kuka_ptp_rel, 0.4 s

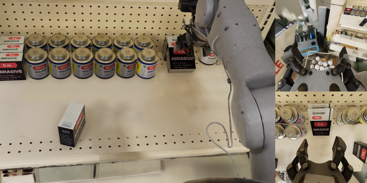R joints -109 85 41 -67 107 -2 59, 448 -603 121, 36 -35 -86, -70 -71 0, 87. L joints 92 -29 -159 -113 -12 -15 -78, 360 444 180, 88 -38 -27, -40 -92 0, 121. Camera 145 136 706, 38 -59 -72, -78 -62 9

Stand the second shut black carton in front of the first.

R: PTP_REL {A1 -4.17, A2 -4.14, A3 0.94, A4 4.86, A5 0.12, A6 -0.12, A7 1.91}
R: GRIP(109.5)
